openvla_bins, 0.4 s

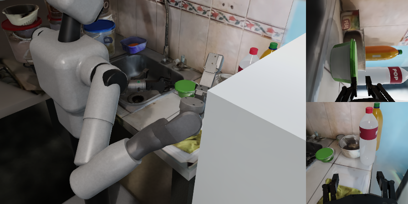R 195 -39 884, 42 -28 86, 89 28 -35, 72. L 99 -86 1366, 99 -3 14, 5 -82 -57, 18. Camera 949, 0 -81 -58

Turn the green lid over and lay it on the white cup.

128 128 128 128 128 128 255 133 128 129 128 128 128 62
